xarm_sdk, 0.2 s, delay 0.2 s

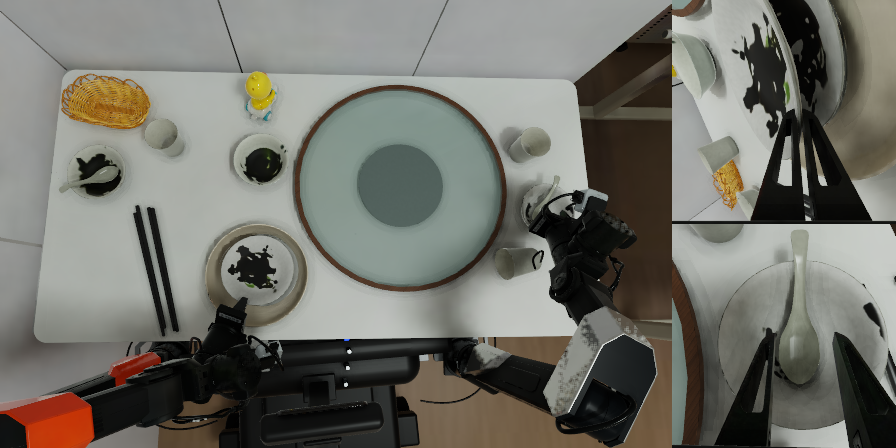R 311 -486 68, 69 -27 -67, -36 -93 0, 32. L 135 148 72, 69 -26 -68, -64 22 -74, 4. Camera 150 7 853, 17 -5 -98, -1 -100 5
right.set_servo_cartesian([311.4, -486.1, 68.1, 179.7, -48.0, -20.8])
right.set_gripper_position(306)
left.set_servo_cartesian([135.1, 148.2, 72.1, -132.5, -0.5, -109.9])
left.set_gripper_position(42)

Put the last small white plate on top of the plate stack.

right.set_servo_cartesian([311.5, -486.0, 68.1, 179.7, -48.0, -20.8])
right.set_gripper_position(302)
left.set_servo_cartesian([134.8, 148.7, 54.8, -133.2, 0.4, -109.7])
left.set_gripper_position(0)
